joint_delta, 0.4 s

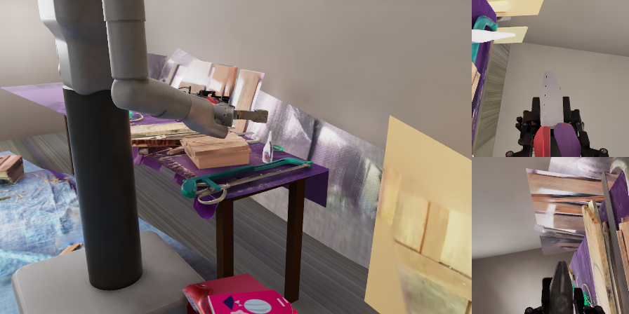R joints 0 2 -16 -72 87 36 13, 450 26 196, 64 76 -11, -16 -1 -99, 25. L joints -3 23 18 -71 -100 53 -21, 416 45 206, 42 -91 -7, 17 0 99, 50. Camera -376 -1157 500, 56 76 -32, 81 -59 0

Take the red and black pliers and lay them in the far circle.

R500500500502499500502517 L501500500500501499499458
